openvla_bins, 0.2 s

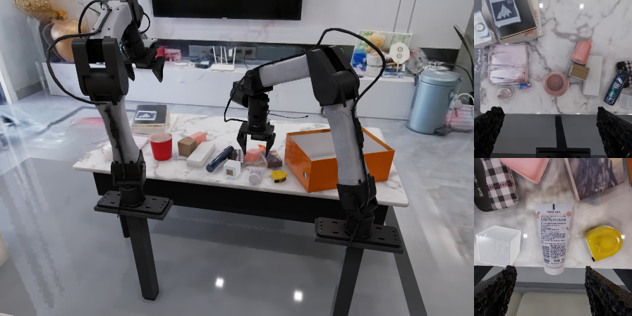R 60 -17 1077, -1 85 53, 98 13 -18, 69. L -290 -258 1073, 9 58 81, 98 10 -18, 94. Camera 602, 0 -87 -49

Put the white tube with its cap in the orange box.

128 128 128 127 128 127 184 128 128 128 128 128 128 255
